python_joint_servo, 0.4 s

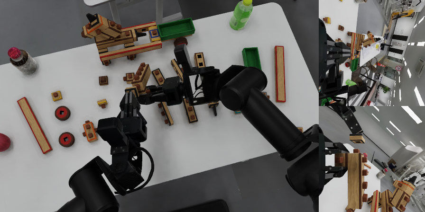R joints -38 -21 39 -73 -61 45 35, 519 30 196, 16 95 -28, 66 -32 -68, 31. L joints -27 44 -59 -123 67 3 55, 493 62 276, 93 -22 -28, -15 -95 26, 6. Camera 239 46 1045, 27 -7 -96, -25 -97 0
right.servo_j([-0.666, -0.374, 0.681, -1.281, -1.063, 0.790, 0.611])
right.gripper.move(0.031)
left.servo_j([-0.468, 0.770, -1.024, -2.155, 1.167, 0.053, 0.958])
left.gripper.move(0.006)

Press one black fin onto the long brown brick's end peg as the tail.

right.gripper.move(0.000)
left.servo_j([-0.448, 0.724, -1.015, -2.115, 1.122, 0.057, 0.933])
left.gripper.move(0.000)
